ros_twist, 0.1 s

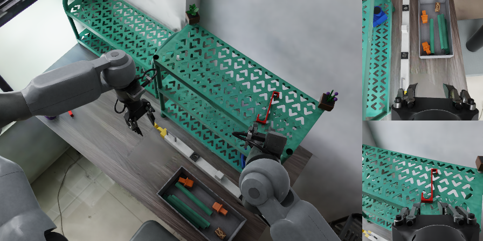R 600 18 474, 69 28 -67, 37 -93 -1, 37. L 447 335 291, -2 -32 -95, -100 9 0, 54. Camera 155 -40 1320, 34 27 -90, 62 -79 0

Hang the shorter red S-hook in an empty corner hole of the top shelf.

right_twist: {linear: {x: 0.034, y: 0.003, z: 0.014}, angular: {x: 0.00, y: -0.01, z: -0.17}}
right_gripper: {position: 0.036}
left_twist: {linear: {x: 0.000, y: 0.000, z: 0.000}, angular: {x: 0.00, y: 0.00, z: 0.00}}
left_gripper: {position: 0.055}
